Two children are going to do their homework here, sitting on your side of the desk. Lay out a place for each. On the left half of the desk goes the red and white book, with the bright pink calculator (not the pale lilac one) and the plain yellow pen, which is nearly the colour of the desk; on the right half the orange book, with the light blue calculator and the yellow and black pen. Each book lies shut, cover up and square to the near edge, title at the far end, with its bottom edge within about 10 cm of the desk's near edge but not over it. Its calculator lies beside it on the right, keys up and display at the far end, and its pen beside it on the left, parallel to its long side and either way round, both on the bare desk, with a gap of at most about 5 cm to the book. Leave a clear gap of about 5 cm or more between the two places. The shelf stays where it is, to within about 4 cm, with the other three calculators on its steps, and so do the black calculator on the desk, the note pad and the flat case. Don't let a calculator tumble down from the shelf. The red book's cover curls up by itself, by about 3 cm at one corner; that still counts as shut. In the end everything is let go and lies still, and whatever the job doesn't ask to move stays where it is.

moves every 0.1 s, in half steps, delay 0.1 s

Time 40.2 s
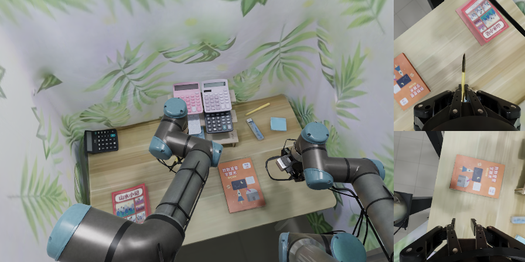C559 R589771362500600500459499591042 L486772383500600500406500534010

L629582439500438500490
L623580435500440500490
L615576432500442500490
L606572429500444500490
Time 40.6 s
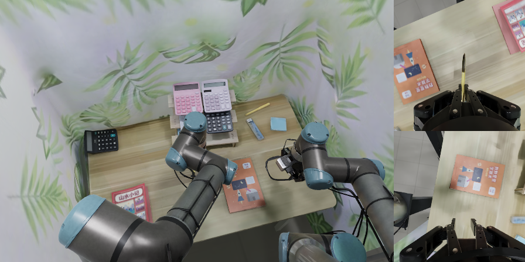C559 R589771362500600500459499591042 L502782376500600500400500509010

L596566431500448500490
L584558433499452498490
L571552440499458498490
L559544447499464498490
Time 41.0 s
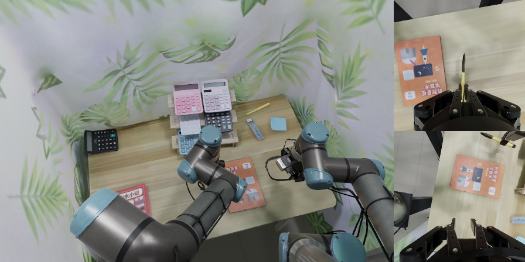C559 R589771362500600500459499591042 L513789368500600500401500487010

L545536457500472500490
L533526468500480500490
L520516479500488500490
L511510489500492500490
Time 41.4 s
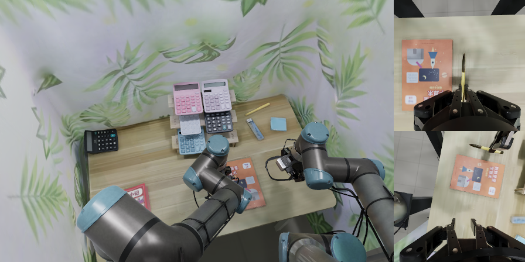C559 R589771362500600500459499591042 L518793363500600500403500476010

L507506495
L504504499
hold
hold
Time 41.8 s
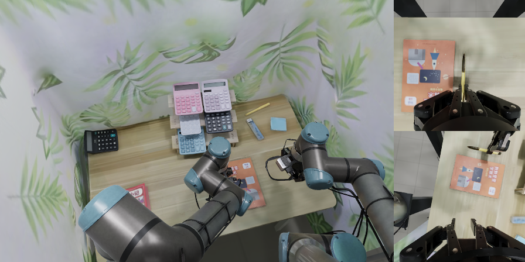C559 R589771362500600500459499591042 L519793362500600500403500475010

hold
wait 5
L498512501
L497524499
L497532499
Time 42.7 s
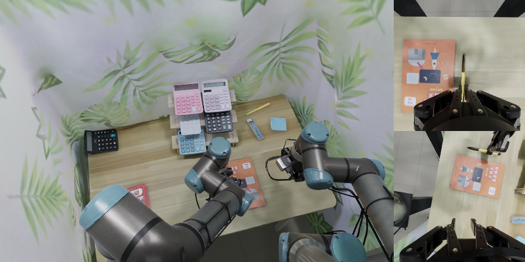C559 R589771362500600500459499591042 L519795362500600500403500474009

L497530499
L497526499
L498520501500502500514
L498514501500502500513
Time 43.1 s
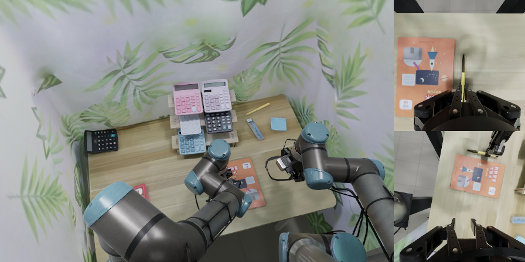C559 R589771362500600500459499591042 L519798362500600500403500474009

L498508501500502500513
L498504501500502500514
L497482499500500500505
L497462499
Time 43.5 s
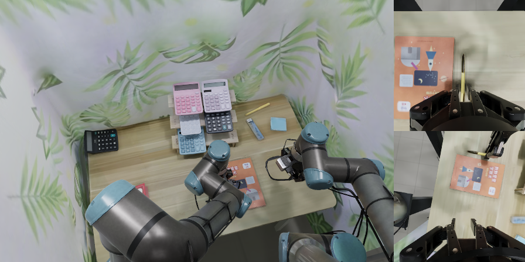C559 R589771362500600500459499591042 L519799362500600500403500475023

L468422495
L441388493
L412364489500500500540
L394348485500500500540
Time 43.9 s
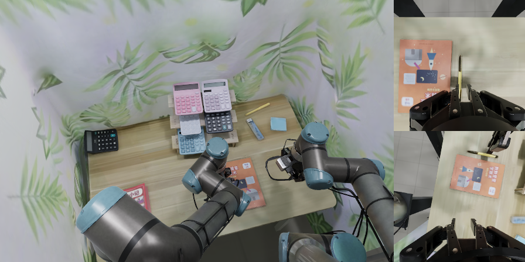C559 R589771362500600500459499591042 L513788361500600500403500475023

L414380488500500500540
L409376486500500500540
L404372486500500500540
L394360485500500500535
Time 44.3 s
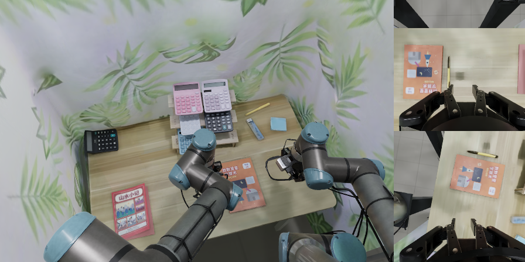C559 R589771362500600500459499591042 L501772360500600499403500475064

L414386488502500499524
L410380488502500499524
L404374486502500499510
L394360485
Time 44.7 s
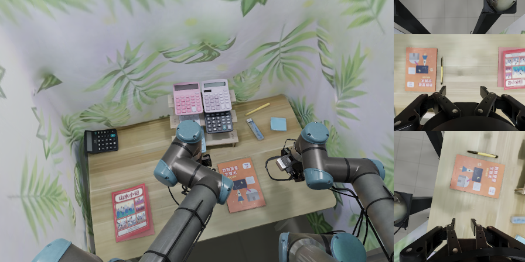C559 R589771362500600500459499591042 L492760359500600500403500475087

L413386486
L409380486
L404374484
L393360484
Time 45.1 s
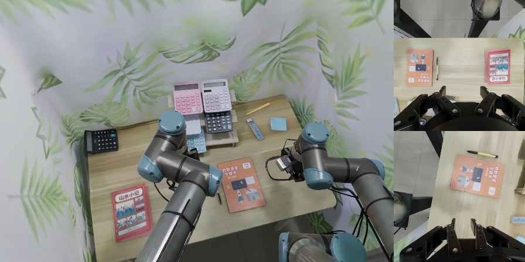C559 R589771362500600500459499591042 L480745357500600500403500476087

L415386486
L409380486
L404374484
L393360484
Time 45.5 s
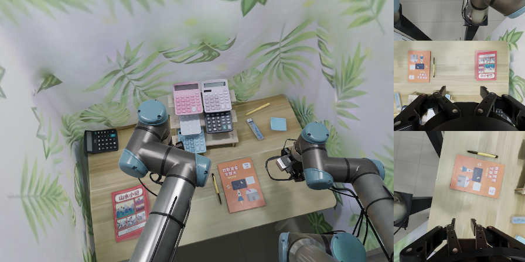C559 R589771362500600500459499591042 L469731356500600500403500476087

L415386486
L408380484
L405374483
L394360481
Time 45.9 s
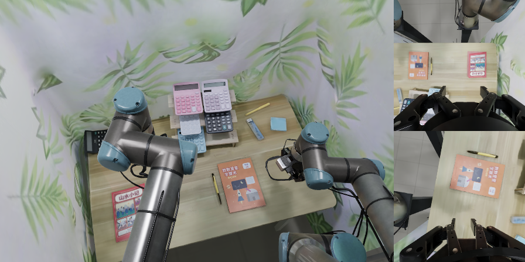C559 R589771362500600500459499591042 L456714354500600500403500476087

L415388486
L408382484
L404376484
L393362484
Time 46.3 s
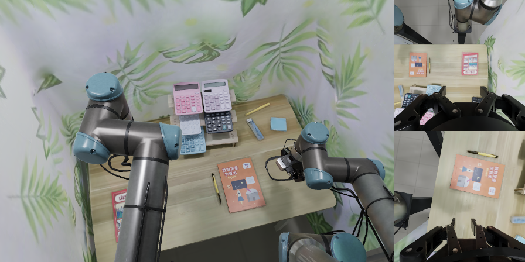C559 R589771362500600500459499591042 L446702352500600500403500476087

L415388486
L410382483
L405376483
L394362481
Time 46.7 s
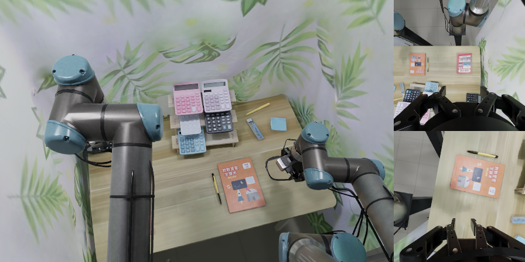C559 R589771362500600500459499591042 L435687351500600500403500476087

L414390484
L410382483
L435416487
L455440489
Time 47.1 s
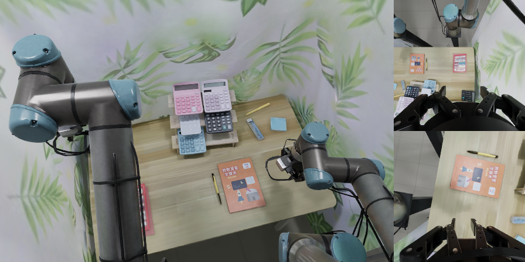C559 R589771362500600500459499591042 L424673349500600500403500476087

L474464493
L488482496
L495490498
L497494497
